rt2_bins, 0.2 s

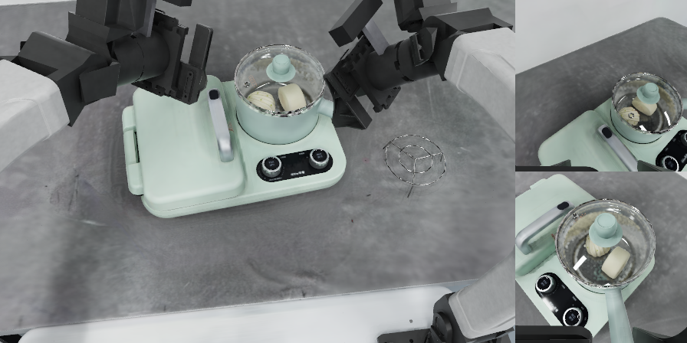R 355 -206 163, 41 51 -75, 77 -64 -1, 74. L 379 55 240, 69 -45 -57, -55 -84 0, 74. Camera -116 7 760, 52 -7 -85, -12 -99 1

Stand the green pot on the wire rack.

0 133 126 128 130 127 134 2 128 128 128 128 128 128 0
